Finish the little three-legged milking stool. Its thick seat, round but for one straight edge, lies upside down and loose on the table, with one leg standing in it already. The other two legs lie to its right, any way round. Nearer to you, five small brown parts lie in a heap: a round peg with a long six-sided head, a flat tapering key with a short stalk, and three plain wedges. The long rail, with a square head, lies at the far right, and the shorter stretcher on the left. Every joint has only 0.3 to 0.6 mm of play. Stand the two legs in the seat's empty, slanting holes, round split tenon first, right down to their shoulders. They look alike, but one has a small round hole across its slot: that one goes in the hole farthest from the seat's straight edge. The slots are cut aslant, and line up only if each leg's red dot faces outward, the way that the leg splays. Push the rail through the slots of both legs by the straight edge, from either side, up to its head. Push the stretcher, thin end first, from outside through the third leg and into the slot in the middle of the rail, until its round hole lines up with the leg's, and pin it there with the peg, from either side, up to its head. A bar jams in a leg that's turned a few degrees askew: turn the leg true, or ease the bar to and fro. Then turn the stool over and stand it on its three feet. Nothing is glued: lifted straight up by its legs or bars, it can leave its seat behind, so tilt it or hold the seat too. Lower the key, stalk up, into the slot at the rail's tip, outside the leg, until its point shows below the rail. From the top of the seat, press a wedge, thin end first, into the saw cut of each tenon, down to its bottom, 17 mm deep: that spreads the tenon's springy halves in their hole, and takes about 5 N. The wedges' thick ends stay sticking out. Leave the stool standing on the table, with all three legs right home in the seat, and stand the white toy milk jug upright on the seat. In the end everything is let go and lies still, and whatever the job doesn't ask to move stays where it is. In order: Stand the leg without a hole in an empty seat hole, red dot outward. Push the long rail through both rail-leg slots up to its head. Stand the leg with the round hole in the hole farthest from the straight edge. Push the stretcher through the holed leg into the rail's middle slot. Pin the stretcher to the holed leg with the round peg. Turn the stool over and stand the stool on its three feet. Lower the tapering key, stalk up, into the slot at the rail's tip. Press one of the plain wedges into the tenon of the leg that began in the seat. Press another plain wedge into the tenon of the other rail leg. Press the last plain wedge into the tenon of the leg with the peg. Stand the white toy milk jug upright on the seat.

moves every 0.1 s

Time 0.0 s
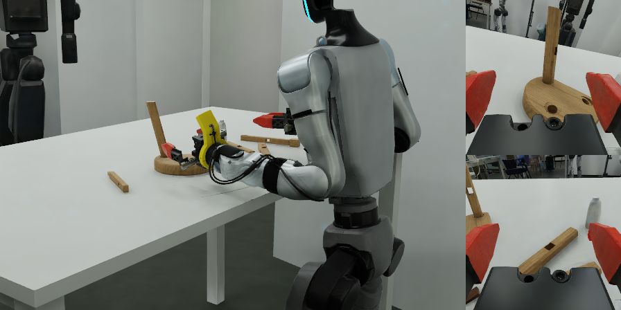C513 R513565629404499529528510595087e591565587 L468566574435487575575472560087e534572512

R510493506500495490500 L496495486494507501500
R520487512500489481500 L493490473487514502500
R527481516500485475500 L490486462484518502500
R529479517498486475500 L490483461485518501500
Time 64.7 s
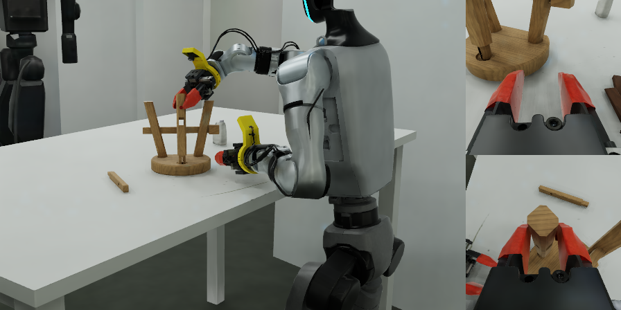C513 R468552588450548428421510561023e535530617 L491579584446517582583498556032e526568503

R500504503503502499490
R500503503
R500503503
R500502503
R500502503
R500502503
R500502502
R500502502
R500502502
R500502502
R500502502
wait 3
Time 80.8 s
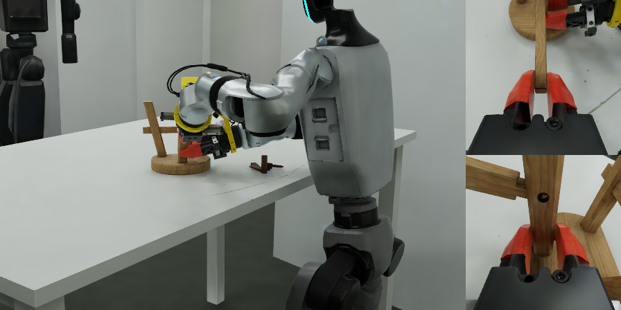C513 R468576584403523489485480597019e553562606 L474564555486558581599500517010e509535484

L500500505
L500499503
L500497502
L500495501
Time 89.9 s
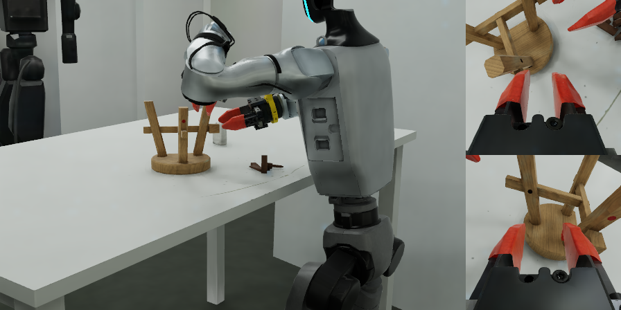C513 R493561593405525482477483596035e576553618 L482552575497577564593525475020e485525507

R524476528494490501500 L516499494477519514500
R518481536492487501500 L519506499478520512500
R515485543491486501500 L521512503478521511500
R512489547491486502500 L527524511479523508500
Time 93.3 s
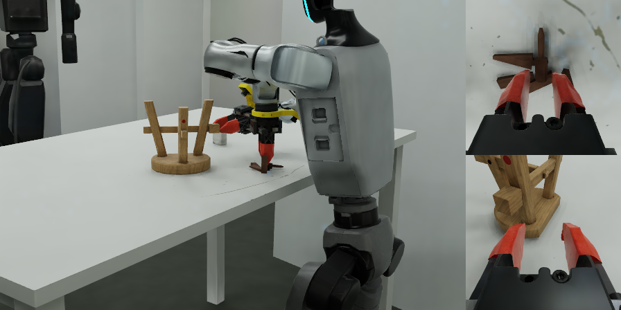C513 R488570619418518445444501583035e561551620 L516585594502600499518499402020e493522562

L501508500
L501505500
L501503500
hold
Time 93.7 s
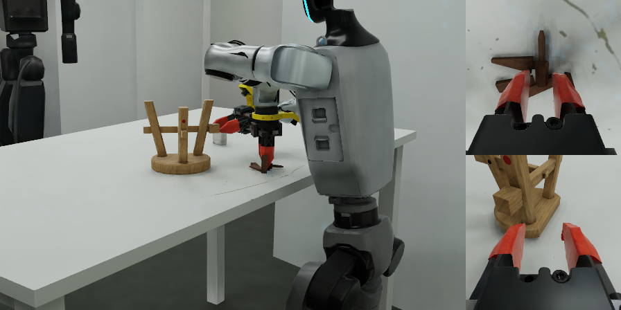C513 R488570619418518445444501583035e561551620 L516587595502600499518499402020e493523562

hold
hold
L501501499500500499480
L501501499500500499480
L500501499500500499490
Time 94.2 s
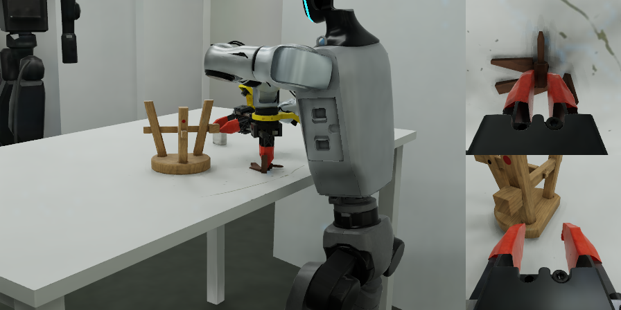C513 R488570619418518445444501583035e561551620 L517587594503600499518499402011e493524562

L500500500500500500490
L500500500500500500490
hold
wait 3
R508487499501501500500 L498477498
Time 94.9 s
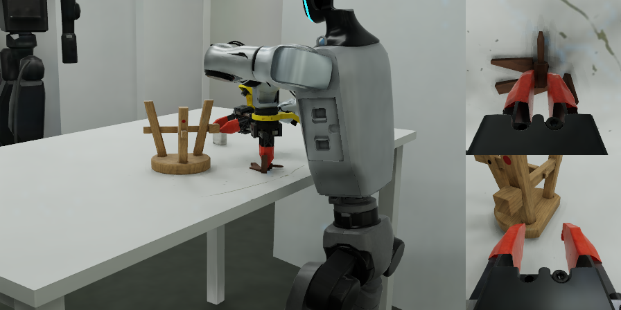C513 R488570619418518445444501583035e563550621 L516586595503600500518499402011e492522561

R516474498501502500500 L495455496501500500490
R521464495501502500500 L485444484504501499490
R518460491500502502500 L478449472507502498490
R519459492 L472454464509503498490
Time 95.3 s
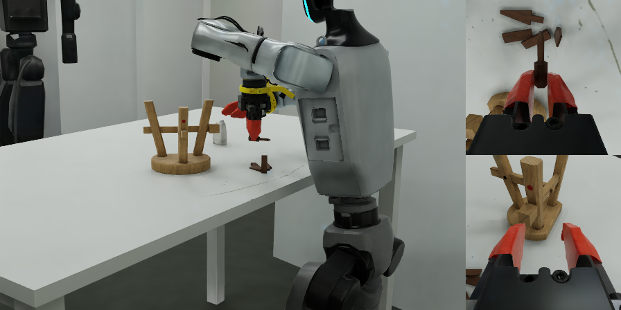C513 R495559618417520448447500585035e574545624 L507569589501600508520507402011e487512549

R519458494500502502500 L473455464509505499490
R517462492501503501500 L472456465509505499490
R515465490502505501500 L470456466510506500490
R507476482503507501500 L468463471514507501490
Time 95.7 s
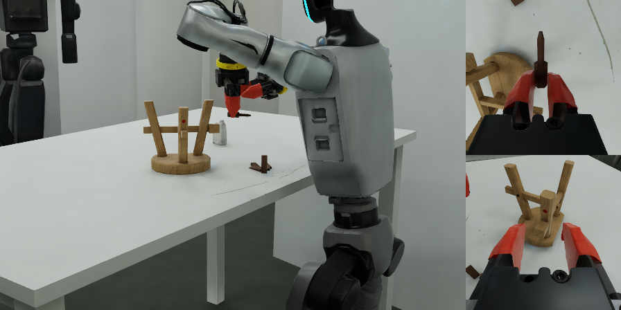C513 R501547615415521452451497587035e582538625 L496553577503598520520519404011e484506524

R500484476504510501500 L467469476518507502490
R492494468506512501500 L465480485523507502490
R489500464508514500500 L462486491528507503490
R486506463508515500500 L461490495531507504490
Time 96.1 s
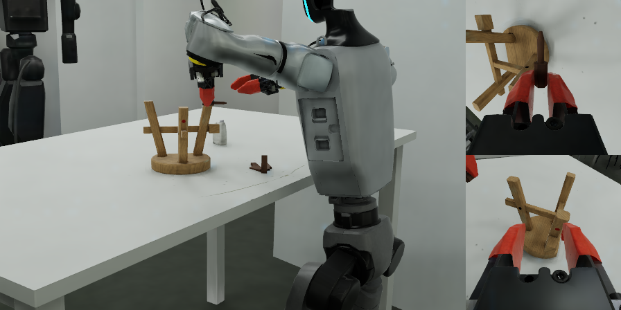C513 R498544604408522466463490592035e583537624 L482547570503588547515546413011e489511504

R486511463508515499500 L461489495532506504490
R485519469507513498500 L461489494532506503490
R485526475506511497500 L460489493532505503490
R482535484505508496500 L460489491532504503490
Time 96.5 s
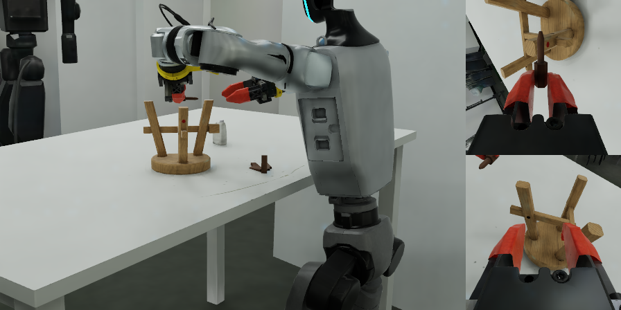C513 R492548592405523479475484596035e572545624 L468543569503565576509576435011e492515499

R479538490504506497500 L459489490533502503490
R477541494504505498500 L460490490533502503490
R476541495504504499500 L460490490532501503490
R476539494504504500500 L471502499528500503490
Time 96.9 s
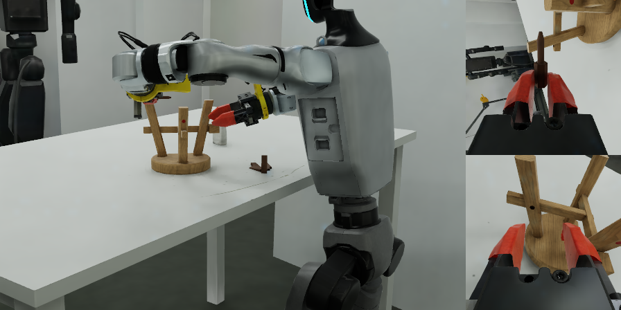C513 R485561589405526484480483596035e565554618 L455543567504532594506594467011e486521505

R476538493504503500500 L481512508525499503490
R476537492504503500500 L495528521521499504490
R476537492504503500500 L501537531519498505490
R485525494503501500500 L506543535518498505490
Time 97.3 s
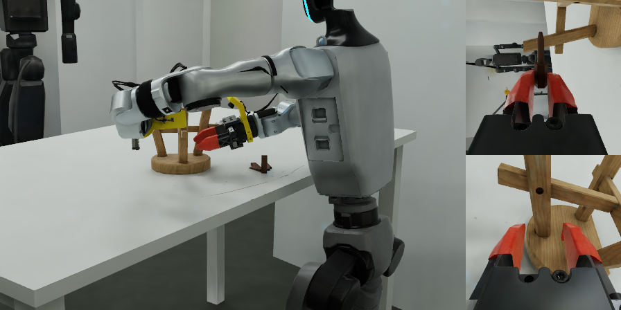C513 R476573586404527489483481597035e559559613 L454556575504509599505599490011e483532511

R494513498 L507544537518498505490e500547531
R499502499 L502526522511498504490e502532523
R499499498 L494508506505496504490
R499499497 L491494497502497503490
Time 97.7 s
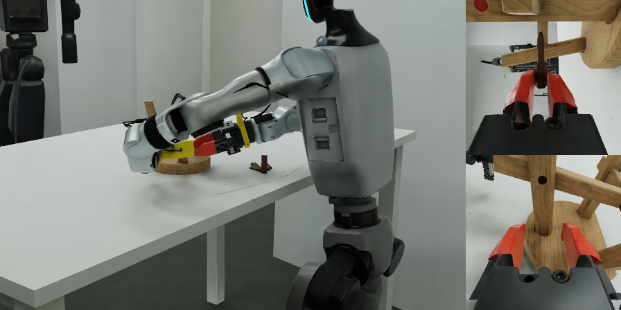C513 R476575586404527489483479596035e558559612 L456565582503498600502600502011e483543518

R500499497 L496496499
R500500498 L497497499
R500500498 L498497499
L498497500
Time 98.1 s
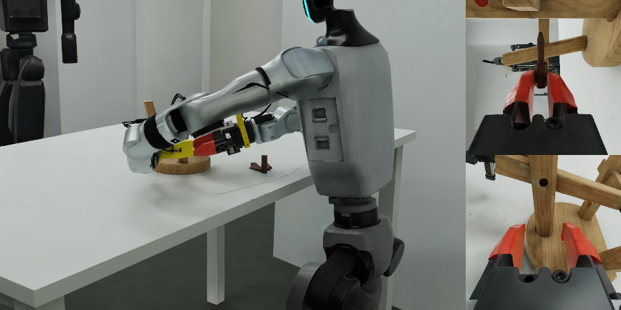C513 R475575586404526489483478596035e558560611 L456565582503497600502600503011e483543518

L499497500
L499498500
hold
hold
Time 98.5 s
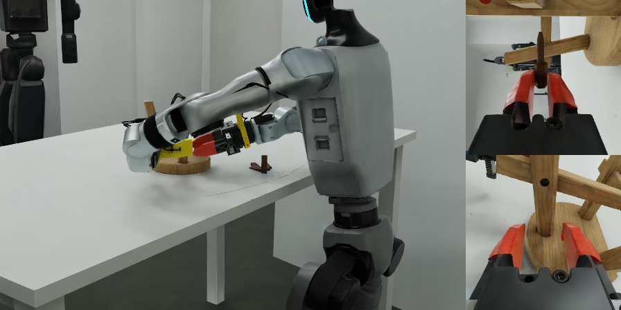C513 R476575585404526489483479596035e558560611 L456564582502496600502600504011e483543518

hold
R494501500500501501500
R489502499
R487503500500501502500
R488503501
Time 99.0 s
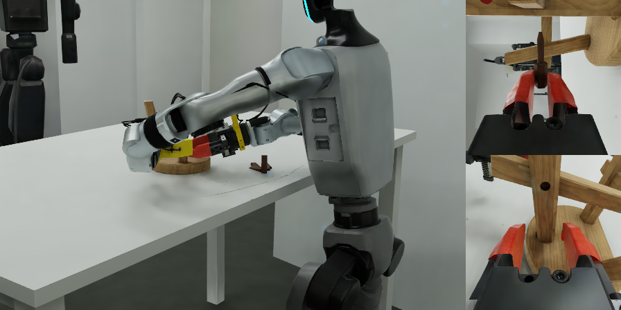C513 R472576585404525490484479596035e556560610 L456564582502496600502600504011e483543518

R491502501501501502500
R491501501
R492501500
R491501500
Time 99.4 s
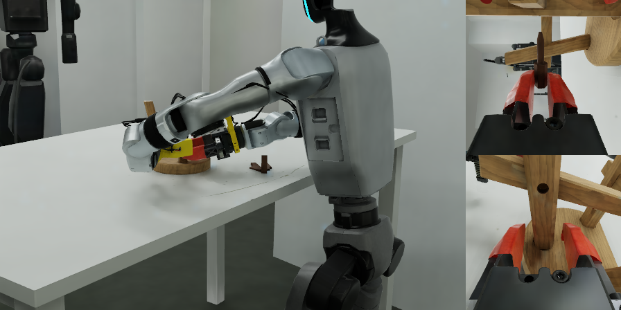C513 R470577585403524491485478596035e554560608 L456564582502496600502600504011e483543518

R492501500
R495500500500500500465
R498499501500500500465
R499498501500500500478
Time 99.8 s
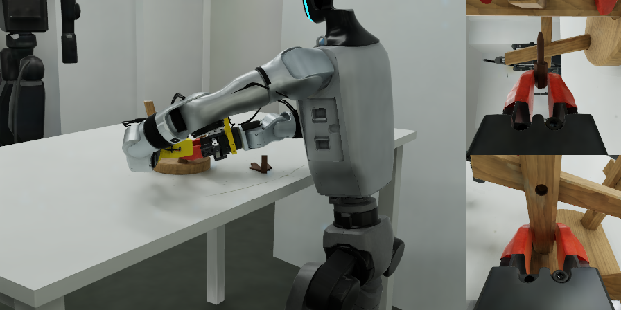C513 R468578585403524491485478596020e553560608 L456564582502496600502600504011e483543518

R499498500500500500481
R499498500500500500481
R499498500500500501481
R499498500
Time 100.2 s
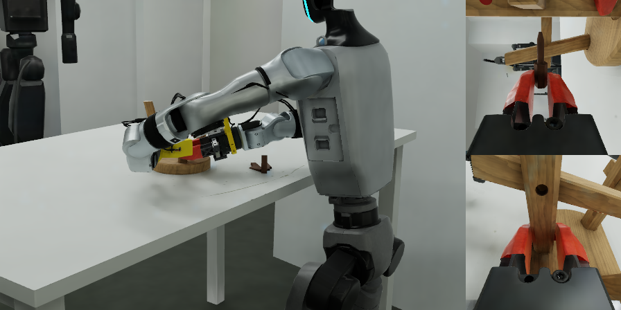C513 R468578585403524491485478596020e552560608 L456564582502496600502600504011e483543518

R499498500
R499498500
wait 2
L503499501499501500490
L505498501499502501490
L506497501
L506498501500502501490
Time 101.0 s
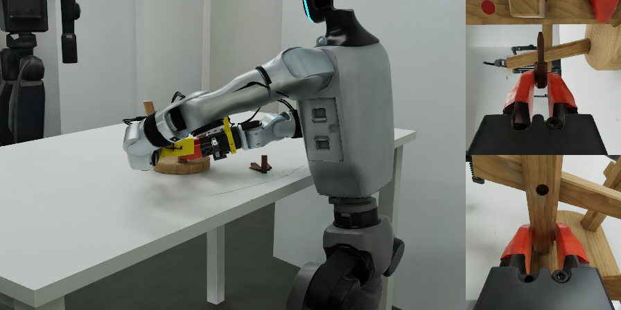C513 R468577585403524491485478596020e552560608 L457564582504497600501600503011e483542517

L505498501
L504500501
L504500500
L503500500
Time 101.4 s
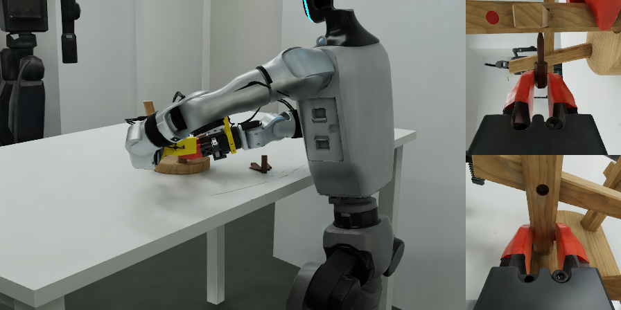C513 R468577585403524491485478596019e552560608 L458563583505497600500600503011e483542516

L503501500
L503501500
hold
hold
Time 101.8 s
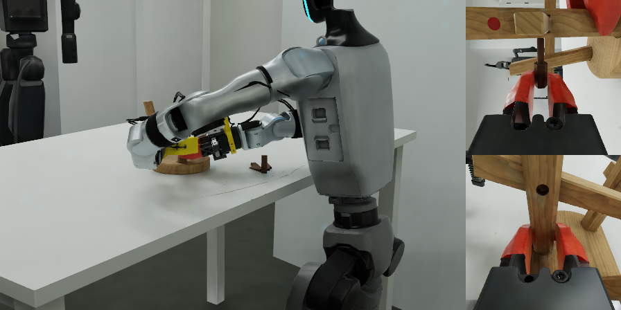C513 R468577585403524491485478596019e552560607 L459563583505496600501600504011e484542516

L499501498
L499501499
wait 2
L503501499
L506501500499499500490
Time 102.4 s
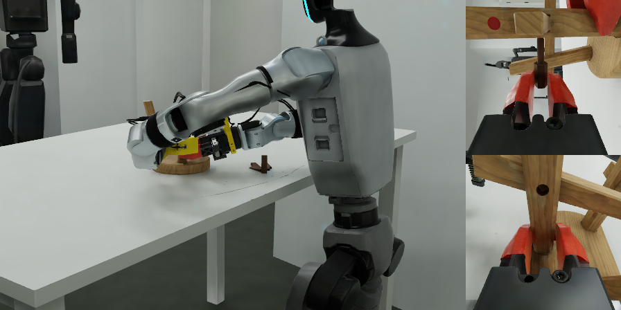C513 R468577585403524490485478596019e552560607 L459563583504496600500600504011e484542515

L508501500
L511501501500499500490
L513502502
L514502503
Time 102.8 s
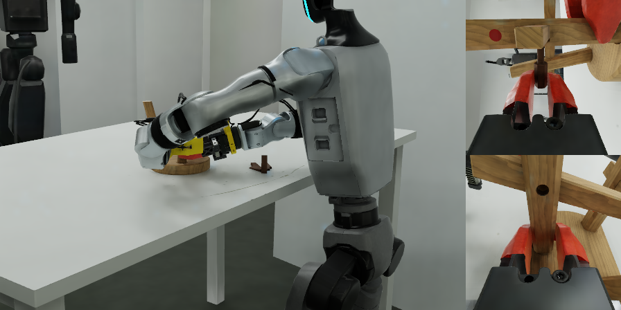C513 R468577584403524490484478596019e552560607 L461563582502496600500600504011e485541511

R500500502 L512502503500501499490
L510501502499499499490
L510501501
L508501501
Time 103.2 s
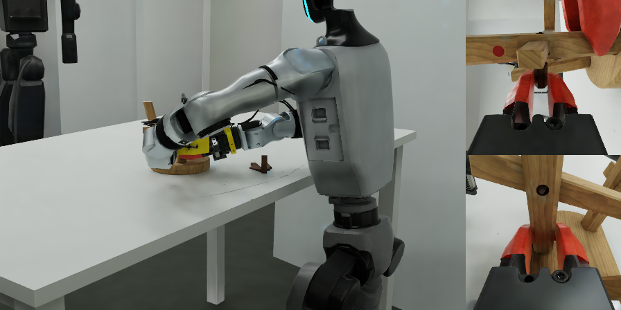C513 R468577584403524490485478596020e552560607 L463563583500497600499600503011e486541509

L507501502
L507502502
L507502501
L506501501
L506501501
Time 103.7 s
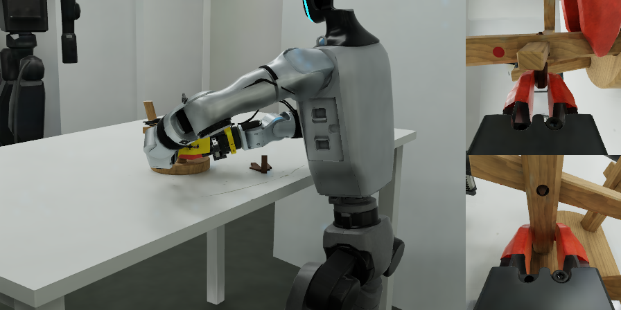C513 R468577585403524490485478596020e552560607 L464563583500497600499600503011e486541508

L506502501
L506502501
L507501501500499499490
L508500501500497498490
L506499501
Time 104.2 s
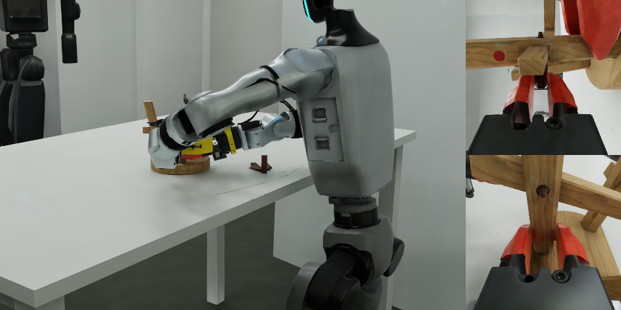C513 R468577584403524490484478596020e552560607 L464563583496497600499600503011e487541507

L505500502
L505500502
L505500502
L505500502
L505500502
L505500502
L505500502
L505500501500501499490
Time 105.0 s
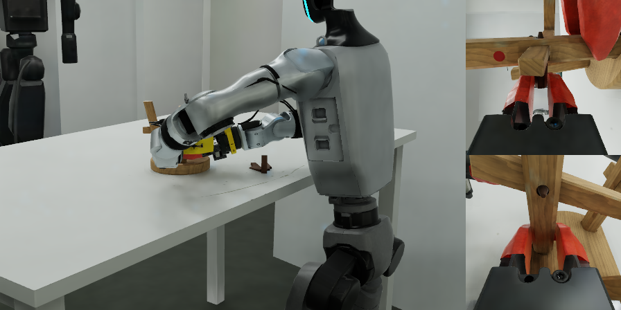C513 R468577584403524490484478596020e552560607 L464563583495498600500600502011e487540507

L505500501500500500490
L505500501
L505500501
L505500501
